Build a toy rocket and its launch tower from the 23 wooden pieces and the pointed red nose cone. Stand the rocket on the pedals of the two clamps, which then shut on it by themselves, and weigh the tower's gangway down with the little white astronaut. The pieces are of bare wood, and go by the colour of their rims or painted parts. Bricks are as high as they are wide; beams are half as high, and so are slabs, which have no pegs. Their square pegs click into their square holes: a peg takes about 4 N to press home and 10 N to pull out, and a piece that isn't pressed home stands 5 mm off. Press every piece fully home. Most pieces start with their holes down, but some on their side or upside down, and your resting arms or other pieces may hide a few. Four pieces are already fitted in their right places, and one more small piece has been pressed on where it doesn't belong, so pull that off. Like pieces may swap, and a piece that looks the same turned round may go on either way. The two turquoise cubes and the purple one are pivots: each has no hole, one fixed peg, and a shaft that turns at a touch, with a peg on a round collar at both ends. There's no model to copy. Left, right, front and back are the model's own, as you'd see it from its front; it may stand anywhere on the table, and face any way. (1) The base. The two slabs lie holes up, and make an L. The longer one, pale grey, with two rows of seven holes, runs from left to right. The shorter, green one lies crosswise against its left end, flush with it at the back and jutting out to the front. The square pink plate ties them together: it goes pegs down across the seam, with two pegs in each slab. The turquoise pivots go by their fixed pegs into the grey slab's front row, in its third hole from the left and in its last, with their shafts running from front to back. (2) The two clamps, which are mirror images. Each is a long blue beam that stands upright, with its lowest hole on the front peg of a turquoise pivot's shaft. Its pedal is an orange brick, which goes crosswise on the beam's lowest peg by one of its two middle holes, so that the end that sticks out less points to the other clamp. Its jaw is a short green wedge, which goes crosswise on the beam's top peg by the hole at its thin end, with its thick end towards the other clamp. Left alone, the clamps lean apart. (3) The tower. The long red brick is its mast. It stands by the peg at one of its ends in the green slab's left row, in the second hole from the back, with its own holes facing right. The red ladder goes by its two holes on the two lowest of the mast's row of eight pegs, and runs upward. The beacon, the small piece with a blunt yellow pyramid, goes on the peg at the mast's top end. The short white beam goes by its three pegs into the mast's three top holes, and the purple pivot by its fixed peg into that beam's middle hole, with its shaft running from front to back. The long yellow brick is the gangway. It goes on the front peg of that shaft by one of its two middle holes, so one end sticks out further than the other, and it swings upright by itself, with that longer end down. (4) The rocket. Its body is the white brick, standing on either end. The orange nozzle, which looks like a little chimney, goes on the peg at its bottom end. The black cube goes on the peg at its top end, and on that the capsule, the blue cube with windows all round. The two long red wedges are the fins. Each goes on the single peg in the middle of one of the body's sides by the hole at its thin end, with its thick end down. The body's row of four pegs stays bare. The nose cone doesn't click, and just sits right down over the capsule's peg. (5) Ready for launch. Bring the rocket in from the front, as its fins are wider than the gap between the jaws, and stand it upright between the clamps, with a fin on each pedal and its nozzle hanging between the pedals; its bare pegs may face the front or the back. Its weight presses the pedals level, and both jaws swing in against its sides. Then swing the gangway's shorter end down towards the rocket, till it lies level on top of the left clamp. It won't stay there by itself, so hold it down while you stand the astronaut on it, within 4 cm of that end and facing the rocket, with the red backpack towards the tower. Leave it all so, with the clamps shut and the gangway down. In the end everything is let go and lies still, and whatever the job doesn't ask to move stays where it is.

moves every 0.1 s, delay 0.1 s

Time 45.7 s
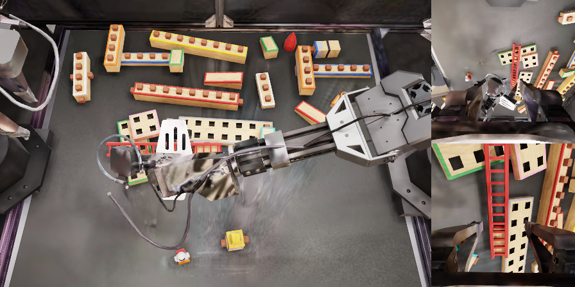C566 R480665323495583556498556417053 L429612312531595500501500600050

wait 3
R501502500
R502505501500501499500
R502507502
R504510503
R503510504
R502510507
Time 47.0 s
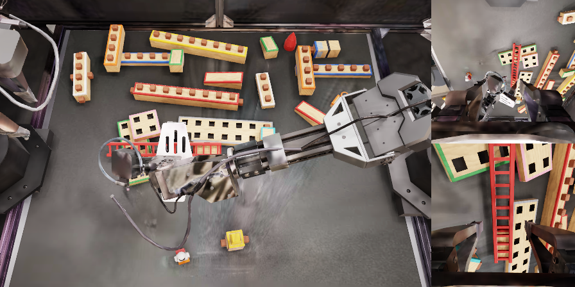C566 R480668323494583556498556417053 L429612312531595500501500600050

R503511512
R503511513
R503510512
R503510512
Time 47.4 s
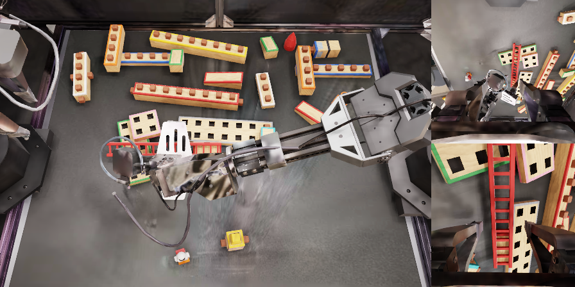C566 R480670324494583556498556417053 L429612312531595500501500600050

R503511512
R503510512
R504508510
R504506508
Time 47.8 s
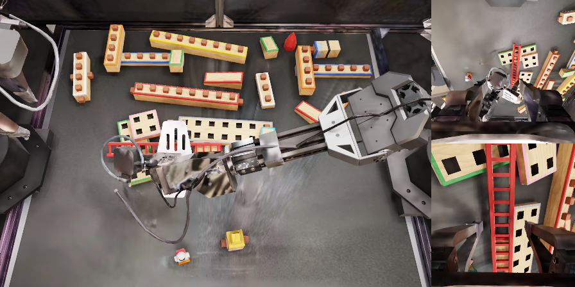C566 R479672326494583556498556417053 L429612312531595500501500600050

R504505507
R504505506
R503504507
R504504507
R503504506
R502502504
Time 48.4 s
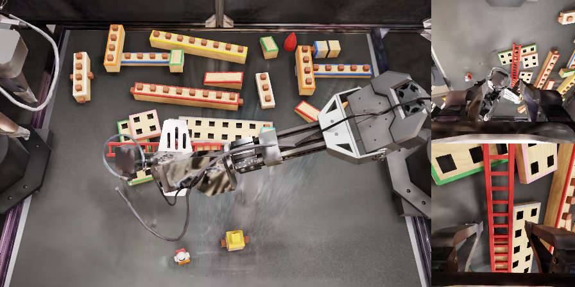C566 R480673327495583556498556417053 L429612312531595500501500600050

R501501501
hold
hold
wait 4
R500500500500500500460
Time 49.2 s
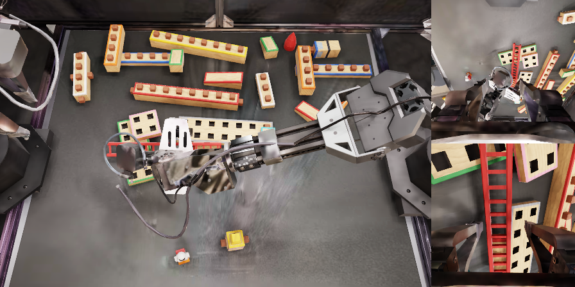C566 R480674328496583556498556417053 L429612312531595500501500600050

R500500500500500500460
R500499500500500500461
R500500500500500500470
R500500500500500500470
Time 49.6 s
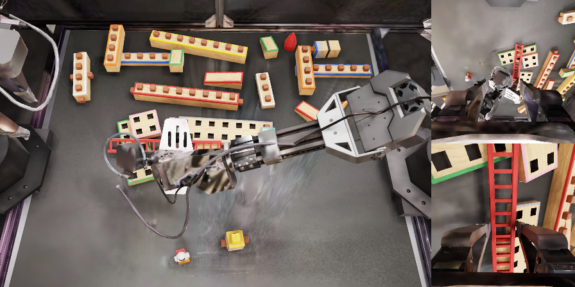C566 R480674328496583556498556417031 L429612312531595500501500600050

R500500499500500500470
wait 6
R501487498499500500490
R504476496498500500490
R513463483490500499490
R521452471484501499490
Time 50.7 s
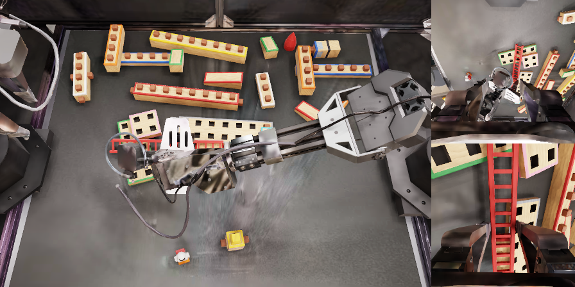C566 R482672327499584555499555416031 L429612312531595500501500600050

R533460455477501498490
R543474443471500497490
R546492438471500497490
R544503440472501497490
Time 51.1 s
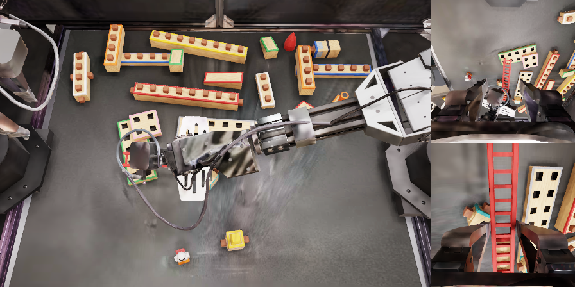C566 R494663313504595530498530405031 L429612312531595500501500600050

R536514452478502498490
R528520462482503499490
R519520475488502500490
R512517483492501501490
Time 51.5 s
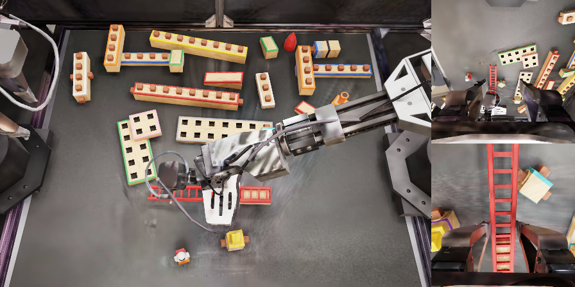C566 R507672297509599504494504400031 L429612312531595500501500600050

R505507490496500502490
R502499493498499502490
R501496495
R501495495
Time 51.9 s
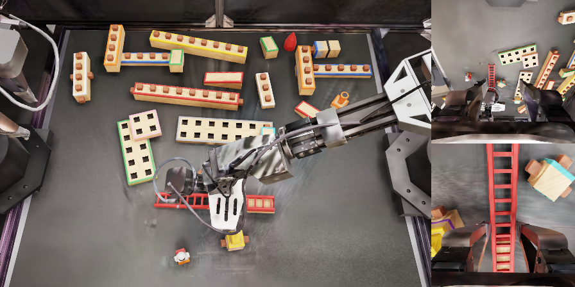C566 R508674296509600501493502400031 L429612312531595500501500600050

R501495496
R501495495
R500495496
R499496498
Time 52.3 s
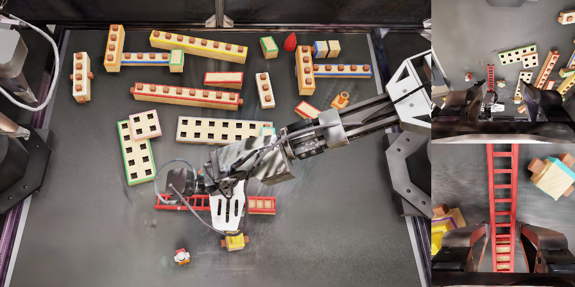C566 R509674295508600501494502400031 L429612312531595500501500600050

R500498499
R500500500
R500500500
hold
R500502501
R500504499
R501507499500501499490
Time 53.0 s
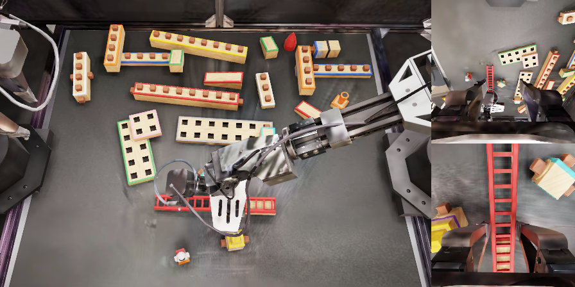C566 R508674294507600501495501400031 L429612312531595500501500600050

R501508499
R502510500
R502513499
R502513499
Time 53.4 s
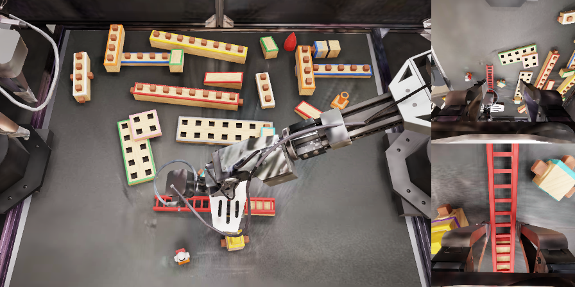C566 R508674294506600500495501400031 L429612312531595500501500600050

R503514500
R503516501
R504517500
R503515500
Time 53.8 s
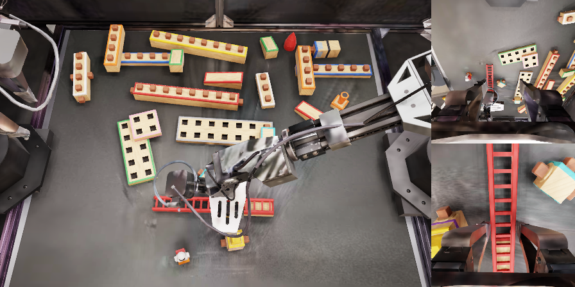C566 R508675294505600500495500400031 L429612312531595500501500600050

R504514500
R504512501
R504512501
R504511500
R505512501501501497490
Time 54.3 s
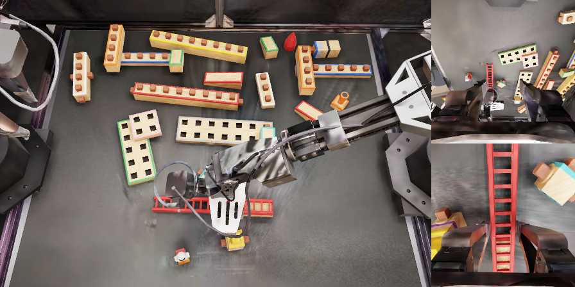C566 R508676294505600500494501400031 L429612312531595500501500600050

R500500500500500500490
R500500500
R500500501
R500499501
R500498501
R500499501500501500517
R500499501500500500517
